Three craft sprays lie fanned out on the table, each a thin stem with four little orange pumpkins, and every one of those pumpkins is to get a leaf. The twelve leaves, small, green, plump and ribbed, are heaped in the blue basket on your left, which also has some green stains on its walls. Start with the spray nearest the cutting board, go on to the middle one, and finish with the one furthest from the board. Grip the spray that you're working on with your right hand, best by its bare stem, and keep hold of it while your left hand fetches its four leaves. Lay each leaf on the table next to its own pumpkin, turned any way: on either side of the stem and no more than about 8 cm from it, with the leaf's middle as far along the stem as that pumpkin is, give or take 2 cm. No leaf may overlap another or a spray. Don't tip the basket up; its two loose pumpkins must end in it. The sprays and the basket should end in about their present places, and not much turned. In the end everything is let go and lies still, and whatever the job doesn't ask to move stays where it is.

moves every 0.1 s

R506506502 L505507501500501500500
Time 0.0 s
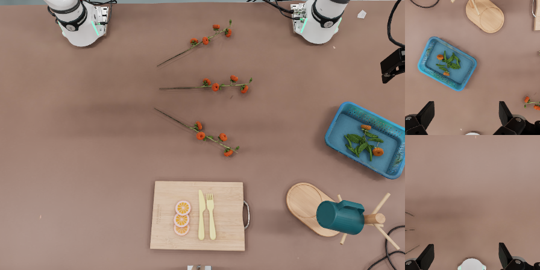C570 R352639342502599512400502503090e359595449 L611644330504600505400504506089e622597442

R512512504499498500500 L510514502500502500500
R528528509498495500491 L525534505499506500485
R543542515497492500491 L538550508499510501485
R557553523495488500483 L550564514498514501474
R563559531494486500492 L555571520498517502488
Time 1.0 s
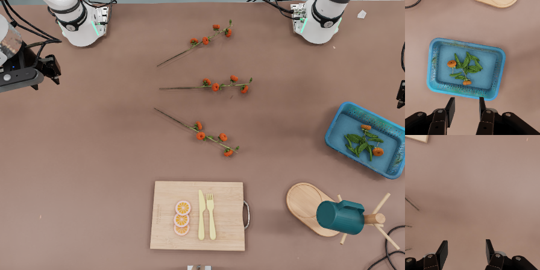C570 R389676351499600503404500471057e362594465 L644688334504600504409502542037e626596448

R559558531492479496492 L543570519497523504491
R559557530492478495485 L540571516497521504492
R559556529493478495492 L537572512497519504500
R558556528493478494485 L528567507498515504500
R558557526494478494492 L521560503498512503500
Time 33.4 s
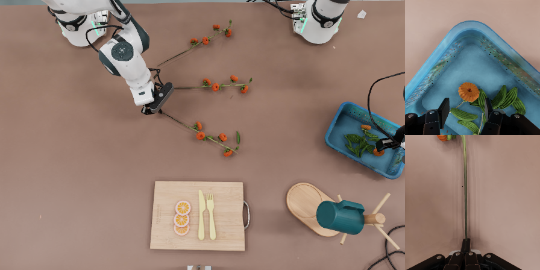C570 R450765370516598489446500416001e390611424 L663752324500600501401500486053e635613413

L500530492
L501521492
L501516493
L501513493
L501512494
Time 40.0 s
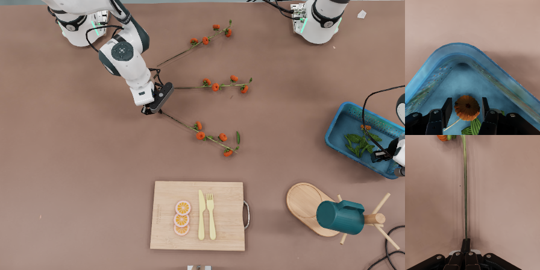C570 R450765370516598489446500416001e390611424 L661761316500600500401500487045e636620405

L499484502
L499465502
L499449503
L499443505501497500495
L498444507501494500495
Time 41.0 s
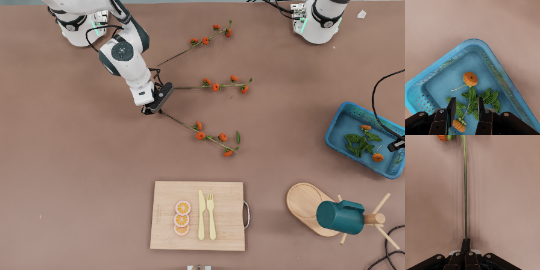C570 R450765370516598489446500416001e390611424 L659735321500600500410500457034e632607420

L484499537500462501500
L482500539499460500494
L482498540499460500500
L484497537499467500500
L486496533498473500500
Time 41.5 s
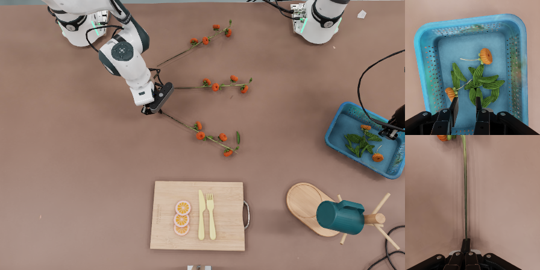C570 R450765370516598489446500416001e390611424 L653735335500600502441501419028e630602429

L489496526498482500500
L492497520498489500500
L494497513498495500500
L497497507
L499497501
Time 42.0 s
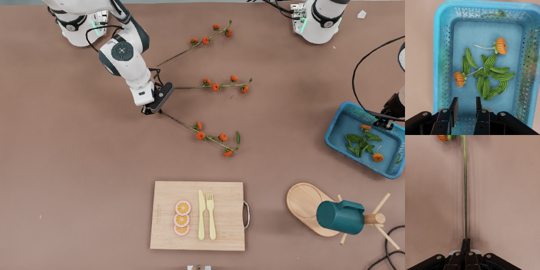C570 R450765370516598489446500416001e390611424 L650735343499600502452501412028e629599436

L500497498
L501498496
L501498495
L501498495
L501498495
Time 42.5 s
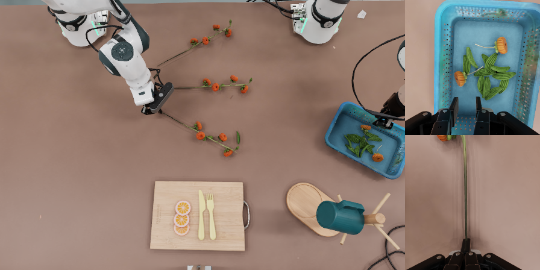C570 R450765370516598489446500416001e390611424 L650735344499600501452501412028e629599437

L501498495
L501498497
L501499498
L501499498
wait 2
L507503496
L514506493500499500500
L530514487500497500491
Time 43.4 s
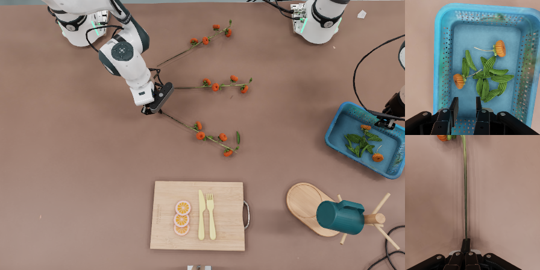C570 R450765370516598489446500416001e390611424 L652734343500600499453499412028e630599436

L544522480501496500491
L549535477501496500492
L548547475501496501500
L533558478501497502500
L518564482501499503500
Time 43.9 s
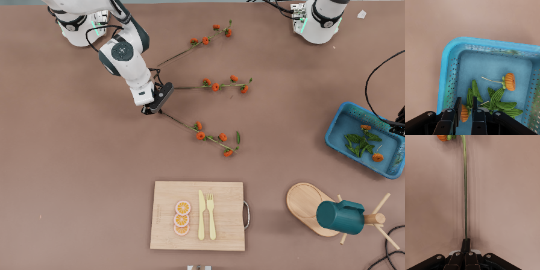C570 R450765370516598489446500416001e390611424 L667742339502600499458500409019e633603427

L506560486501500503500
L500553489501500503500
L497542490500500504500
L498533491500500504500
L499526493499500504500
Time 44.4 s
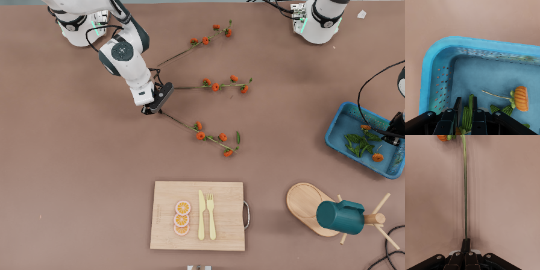C570 R450765370516598489446500416001e390611424 L669758337503600501458502409019e634611415

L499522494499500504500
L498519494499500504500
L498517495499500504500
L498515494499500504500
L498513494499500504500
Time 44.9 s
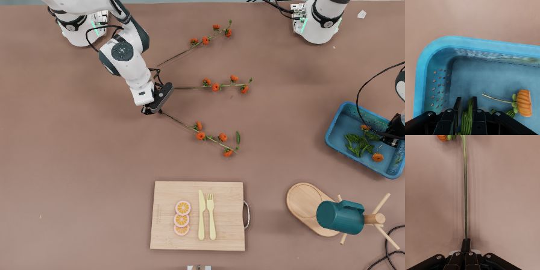C570 R450765370516598489446500416001e390611424 L669761336503600500457502410019e635613413

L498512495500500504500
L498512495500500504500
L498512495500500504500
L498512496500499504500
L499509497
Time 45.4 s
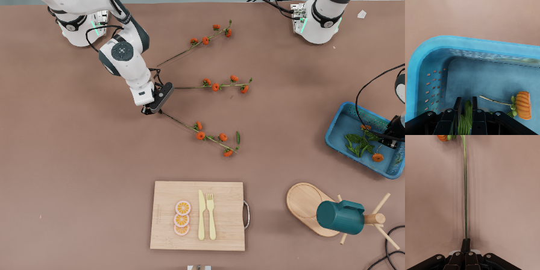C570 R450765370516598489446500416001e390611424 L669764335500600500457500409019e635614411

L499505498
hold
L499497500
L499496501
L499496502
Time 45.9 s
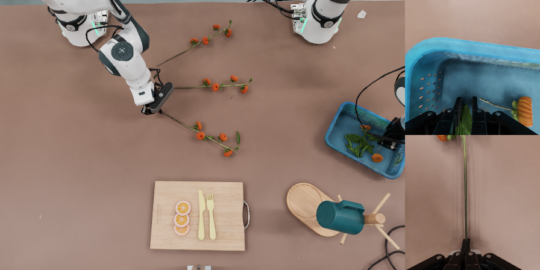C570 R450765370516598489446500416001e390611424 L669765334499600500458500409019e636615410

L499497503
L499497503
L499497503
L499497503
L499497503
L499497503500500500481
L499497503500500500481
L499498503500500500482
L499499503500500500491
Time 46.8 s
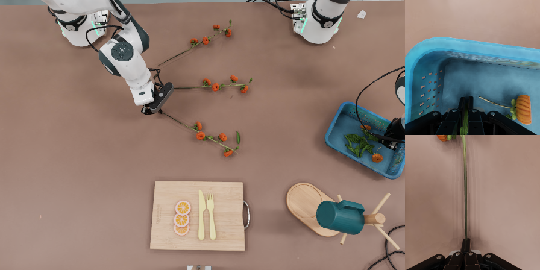C570 R450765370516598489446500416001e390611424 L668764335499600500458500409008e636615411

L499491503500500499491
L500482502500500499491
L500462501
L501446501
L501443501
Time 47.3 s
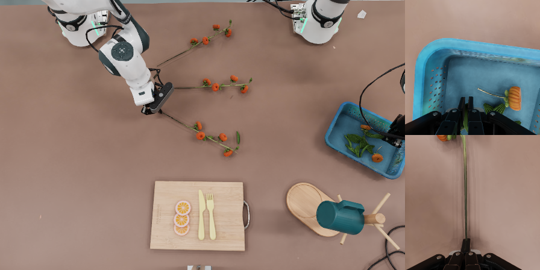C570 R450765370516598489446500416001e390611424 L668755334497600500458499409008e635611415

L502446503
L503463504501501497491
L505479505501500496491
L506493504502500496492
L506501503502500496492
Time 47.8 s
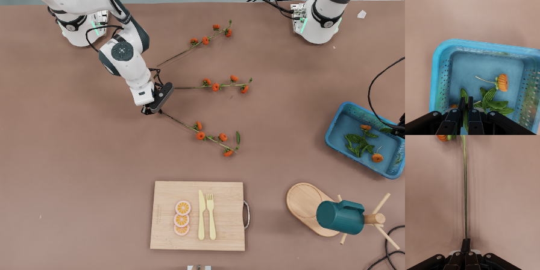C570 R450765370516598489446500416001e390611424 L667741335496600498458497410008e634605424

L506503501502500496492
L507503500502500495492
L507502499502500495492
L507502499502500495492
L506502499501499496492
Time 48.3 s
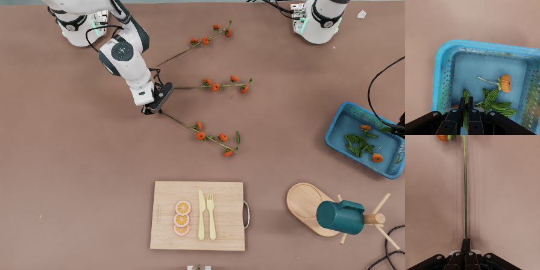C570 R450765370516598489446500416001e390611424 L667742336498600500457499410008e634605425

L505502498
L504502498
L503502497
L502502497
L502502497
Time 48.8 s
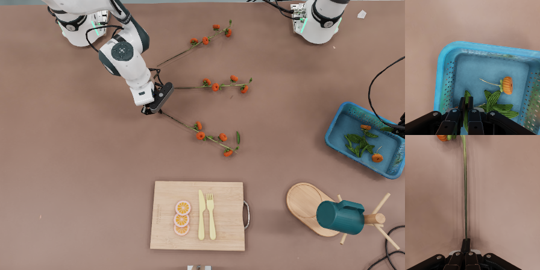C570 R450765370516598489446500416001e390611424 L668742336500600500458500409008e633605424

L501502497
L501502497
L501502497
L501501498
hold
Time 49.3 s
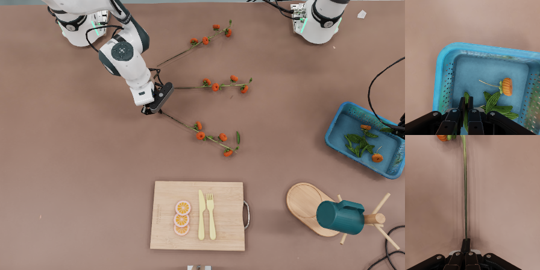C570 R450765370516598489446500416001e390611424 L668742335500600500458500409008e633605424

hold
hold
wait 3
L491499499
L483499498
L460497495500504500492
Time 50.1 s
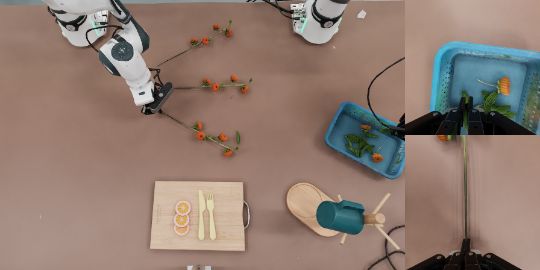C570 R450765370516598489446500416001e390611424 L666742334500600500458500409008e632605423

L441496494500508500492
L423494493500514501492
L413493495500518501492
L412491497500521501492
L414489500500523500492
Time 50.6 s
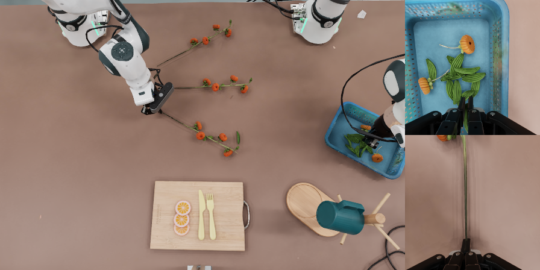C570 R450765370516598489446500416001e390611424 L638742328500600500441500419008e626605423

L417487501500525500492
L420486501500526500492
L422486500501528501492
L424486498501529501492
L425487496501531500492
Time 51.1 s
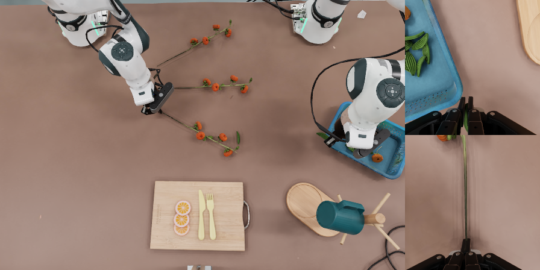C570 R450765370516598489446500416001e390611424 L606740327500600499418499443008e619605423

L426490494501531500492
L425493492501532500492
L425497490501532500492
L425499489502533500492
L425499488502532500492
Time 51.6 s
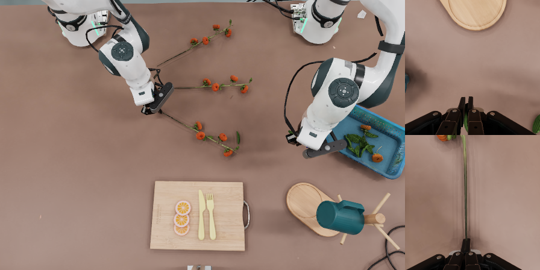C570 R450765370516598489446500416001e390611424 L576737324499600499403499478008e612608420

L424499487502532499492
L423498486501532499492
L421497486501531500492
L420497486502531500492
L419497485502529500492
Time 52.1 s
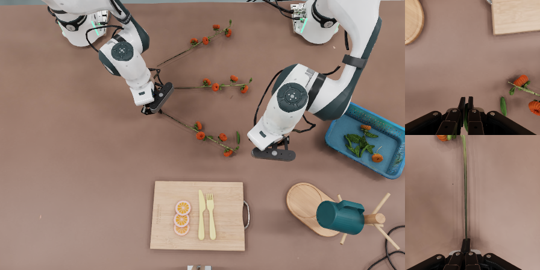C570 R450765370516598489446500416001e390611424 L546736321500600499401500516008e603615413

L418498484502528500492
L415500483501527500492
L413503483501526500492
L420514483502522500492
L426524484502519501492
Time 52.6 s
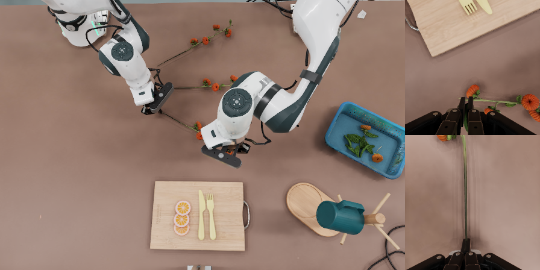C570 R450765370516598489446500416001e390611424 L516737318501600499410501544008e590630405

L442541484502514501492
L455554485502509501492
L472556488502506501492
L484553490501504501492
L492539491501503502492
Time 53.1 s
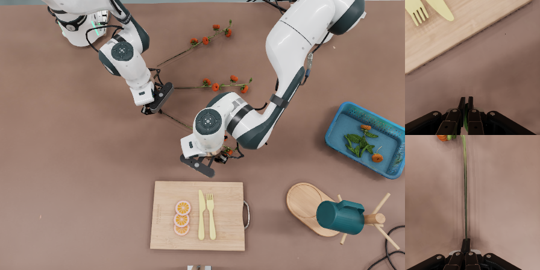C570 R450765370516598489446500416001e390611424 L503758317502600501414501551008e580651399

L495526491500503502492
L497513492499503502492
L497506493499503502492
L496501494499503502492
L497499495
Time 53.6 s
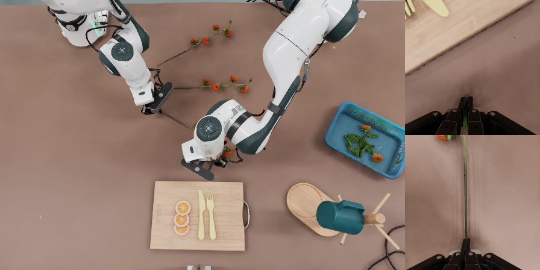C570 R450765370516598489446500416001e390611424 L502765316501600501414500551008e579657398

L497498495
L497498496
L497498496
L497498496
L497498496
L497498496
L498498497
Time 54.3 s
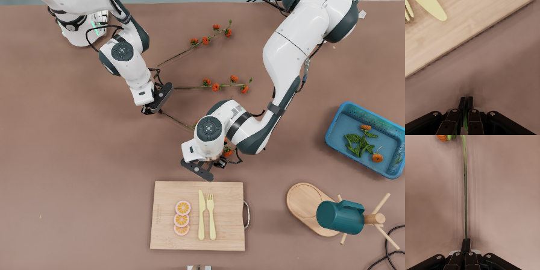C570 R450765370516598489446500416001e390611424 L502765315500600500415500553008e579657397

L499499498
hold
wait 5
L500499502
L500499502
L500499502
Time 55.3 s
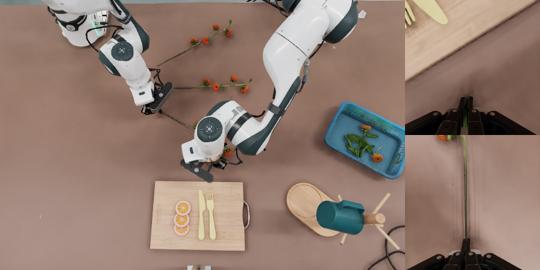C570 R450765370516598489446500416001e390611424 L502765314499600500416500554008e579658397

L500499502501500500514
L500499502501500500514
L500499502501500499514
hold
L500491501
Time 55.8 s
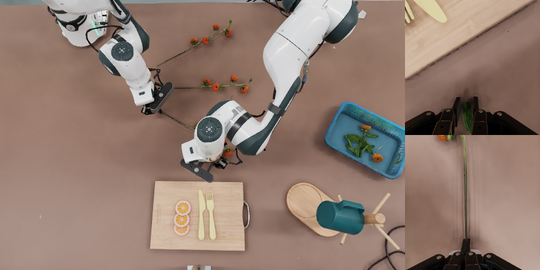C570 R450765370516598489446500416001e390611424 L502764314500600501415499553021e579657397

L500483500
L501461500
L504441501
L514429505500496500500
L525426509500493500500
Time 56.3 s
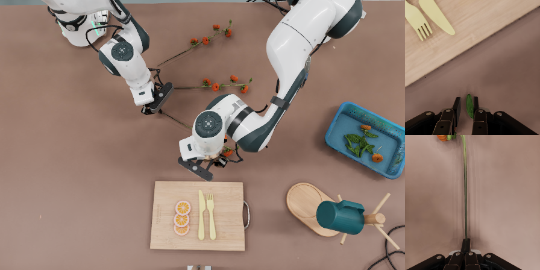C570 R450765370516598489446500416001e390611424 L501750312499600499415500553021e581651399

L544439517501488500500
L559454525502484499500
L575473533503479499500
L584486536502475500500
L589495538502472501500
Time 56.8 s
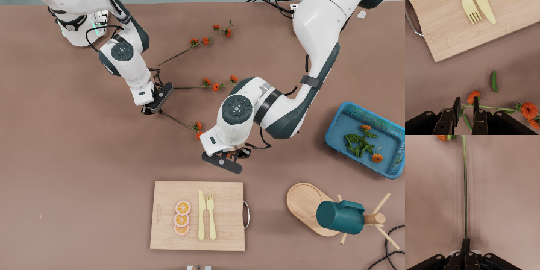C570 R450765370516598489446500416001e390611424 L521735315500600500407500536021e593630404

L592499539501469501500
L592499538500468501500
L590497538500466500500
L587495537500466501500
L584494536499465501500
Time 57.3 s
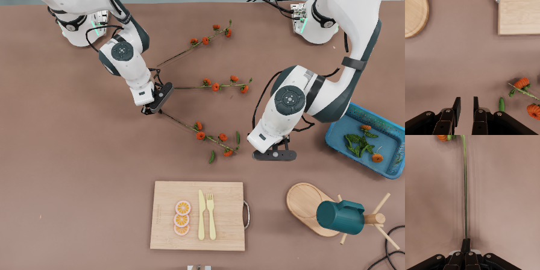C570 R450765370516598489446500416001e390611424 L549736322501600501400501504021e605615412

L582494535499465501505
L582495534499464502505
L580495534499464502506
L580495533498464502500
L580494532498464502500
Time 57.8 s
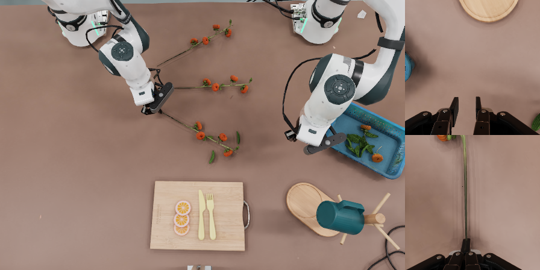C570 R450765370516598489446500416001e390611424 L582736330502600502408503461028e614605423

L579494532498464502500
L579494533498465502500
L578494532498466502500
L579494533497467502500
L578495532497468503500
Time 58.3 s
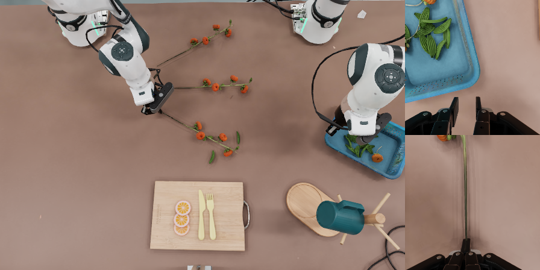C570 R450765370516598489446500416001e390611424 L610736337503600503427504432028e621601431

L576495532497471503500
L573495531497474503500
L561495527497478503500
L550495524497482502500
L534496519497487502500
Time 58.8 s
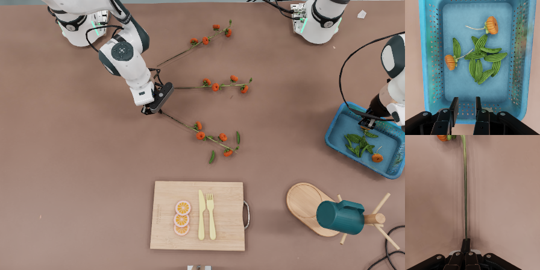C570 R450765370516598489446500416001e390611424 L640735345502600503448503414028e627598438

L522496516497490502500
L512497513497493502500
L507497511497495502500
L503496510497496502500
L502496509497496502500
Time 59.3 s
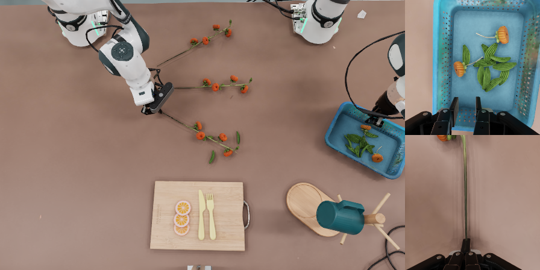C570 R450765370516598489446500416001e390611424 L644735346502600503452503412028e628598438

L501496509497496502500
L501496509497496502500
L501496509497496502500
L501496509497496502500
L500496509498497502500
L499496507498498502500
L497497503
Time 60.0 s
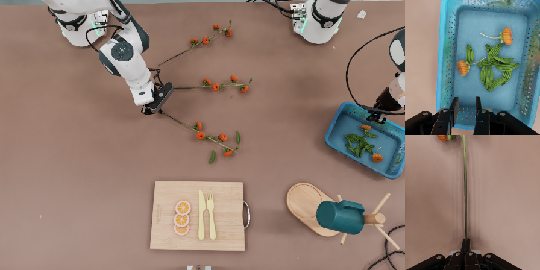C570 R450765370516598489446500416001e390611424 L645734348500600500455501411028e629597442

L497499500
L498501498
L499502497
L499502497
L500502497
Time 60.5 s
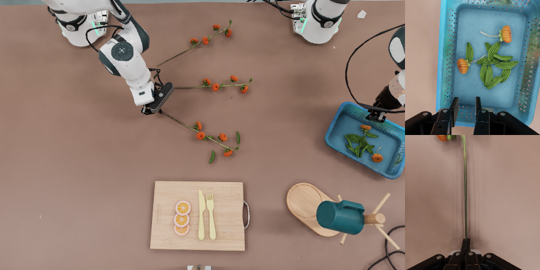C570 R450765370516598489446500416001e390611424 L644734349500600500455500411028e628597443

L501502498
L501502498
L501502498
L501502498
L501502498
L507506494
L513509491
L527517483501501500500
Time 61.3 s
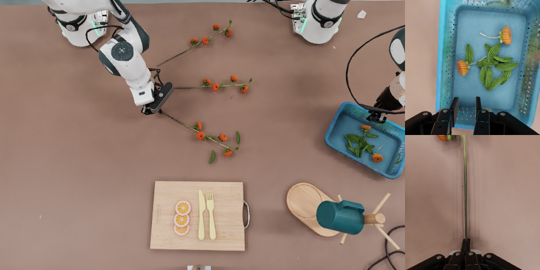C570 R450765370516598489446500416001e390611424 L645735348500600500454499411028e629597442

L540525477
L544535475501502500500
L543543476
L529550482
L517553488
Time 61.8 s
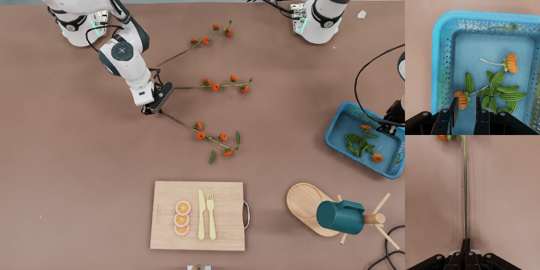C570 R450765370516598489446500416001e390611424 L659748341500600500452500412028e632603426

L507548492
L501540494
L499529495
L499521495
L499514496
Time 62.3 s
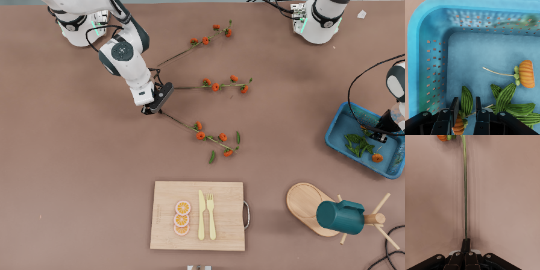C570 R450765370516598489446500416001e390611424 L660762341500600501452501412028e633610415

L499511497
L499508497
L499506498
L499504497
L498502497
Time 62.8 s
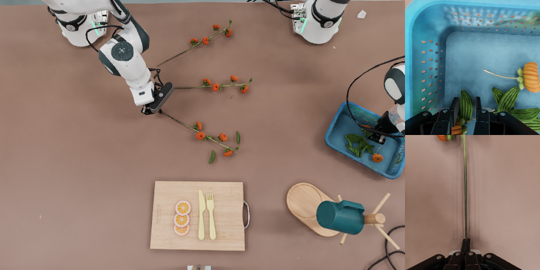C570 R450765370516598489446500416001e390611424 L661764340501600501452501412028e633612413

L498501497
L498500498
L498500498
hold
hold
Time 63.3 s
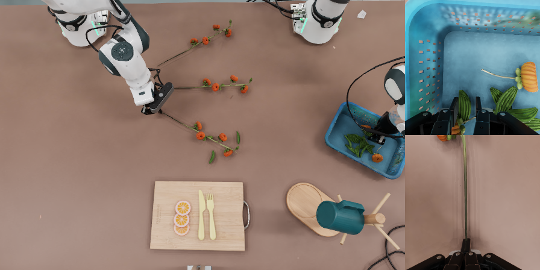C570 R450765370516598489446500416001e390611424 L660764340500600501452500412028e634612413

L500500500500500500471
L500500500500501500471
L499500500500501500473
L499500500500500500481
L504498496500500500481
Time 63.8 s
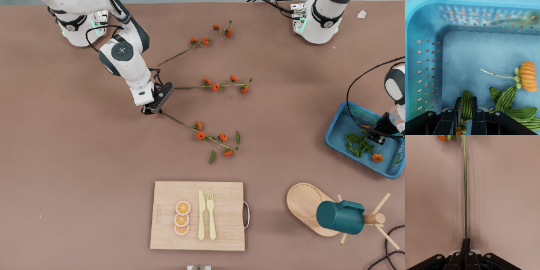C570 R450765370516598489446500416001e390611424 L660764340499600500452500412018e634612413

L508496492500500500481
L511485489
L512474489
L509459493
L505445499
